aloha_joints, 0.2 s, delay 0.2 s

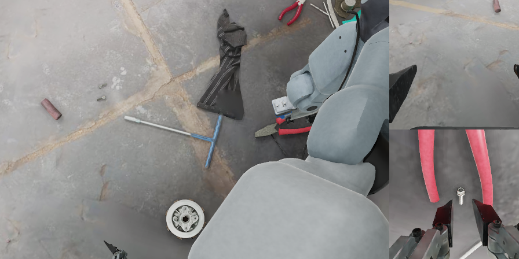R joints -29 17 -82 96 51 -37 7, 58 -481 43, -17 -22 -96, 77 -63 1, 23. L joints 113 -75 -30 -122 -10 15 1, 304 211 234, 81 -12 -58, -14 -99 1, 101. Camera 109 41 1453, 14 -19 -97, -81 -59 0
[1.980, -1.315, -0.529, -2.134, -0.174, 0.267, 0.010, 1.00, -0.506, 0.292, -1.432, 1.667, 0.898, -0.642, 0.131, 0.23]

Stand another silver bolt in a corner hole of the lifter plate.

[1.980, -1.315, -0.529, -2.134, -0.174, 0.267, 0.010, 1.00, -0.524, 0.339, -1.435, 1.597, 0.908, -0.616, 0.119, 0.21]
